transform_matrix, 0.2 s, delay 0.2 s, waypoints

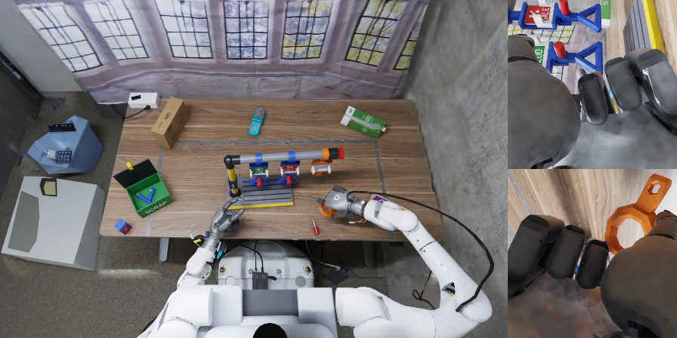R 390 -248 103, 15 -3 -99, -80 -59 -11, 68, tips -62 -120 240, -62 -205 240, -21 -141 139, -5 -146 136, 10 -155 126. L 381 100 151, 31 -91 28, 78 7 -62, 66, tips -54 126 231, -55 206 230, -19 148 133, 3 148 132, 18 157 122. Camera -38 34 1387, 43 1 -90, -1 -100 -2
right matrix: 0.582 -0.798 0.155 0.390 -0.805 -0.593 -0.031 -0.248 0.116 -0.107 -0.987 0.103; gripper: 0.068; thumb: -0.062 -0.120 0.240; index: -0.062 -0.205 0.240; middle: -0.021 -0.141 0.139; ring: -0.005 -0.146 0.136; little: 0.010 -0.155 0.126
left matrix: -0.546 0.779 0.308 0.381 -0.409 0.073 -0.909 0.100 -0.731 -0.623 0.279 0.151; gripper: 0.066; thumb: -0.054 0.126 0.231; index: -0.055 0.206 0.230; middle: -0.019 0.148 0.133; ring: 0.003 0.148 0.132; little: 0.018 0.157 0.122

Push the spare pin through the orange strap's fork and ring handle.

right matrix: 0.427 -0.889 0.162 0.380 -0.904 -0.421 0.075 -0.306 0.002 -0.179 -0.984 0.113; gripper: 0.025; index: -0.062 -0.204 0.240
left matrix: -0.504 0.846 0.172 0.373 -0.227 0.063 -0.972 0.072 -0.833 -0.529 0.161 0.146; gripper: 0.064; index: -0.055 0.205 0.230
